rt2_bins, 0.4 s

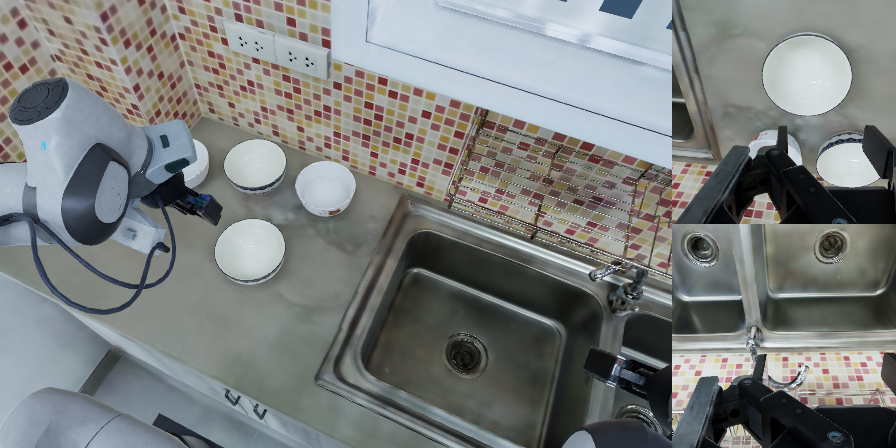R 347 -303 379, 44 0 -90, 0 100 0, 88. L 368 365 289, 28 -12 -95, 0 99 -13, 61. Camera 65 -30 962, 48 22 -85, 42 -91 0

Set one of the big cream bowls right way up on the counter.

0 128 128 128 128 128 128 0 150 163 59 112 161 122 132
